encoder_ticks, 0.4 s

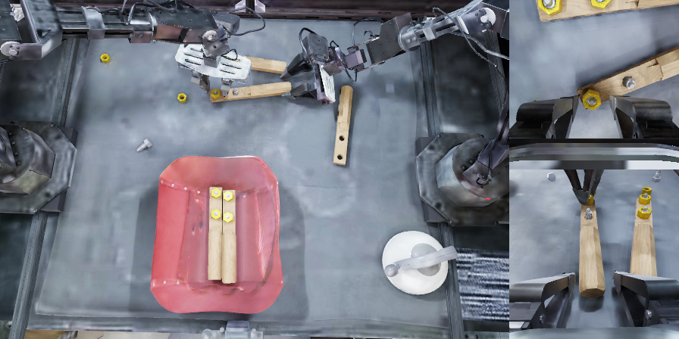R joints -51 23 39 104 47 -147, 219 -88 22, -10 84 -53, 99 10 -2, 40. L joints 27 25 4 0 59 -50, 192 70 38, 1 -1 -100, -26 -97 0, 31. Camera -246 -27 831, 30 1 -95, 3 -100 0
1463,2314,2494,3226,2586,370,40,2350,2337,2094,2049,2723,1484,31

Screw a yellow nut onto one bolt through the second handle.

1463,2314,2494,3226,2586,370,39,2349,2330,2103,2057,2731,875,32
